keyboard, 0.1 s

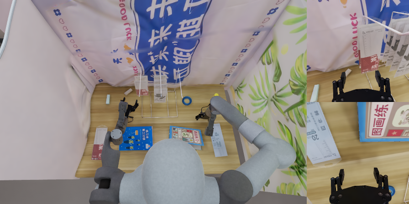R 328 1153 365, -3 100 1, -99 -4 10, 70. L -149 1016 439, 19 27 95, 98 2 -20, 71. Camera 1211, -1 92 39, 100 1 0

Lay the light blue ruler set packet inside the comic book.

R> d16 f5 w1 q2
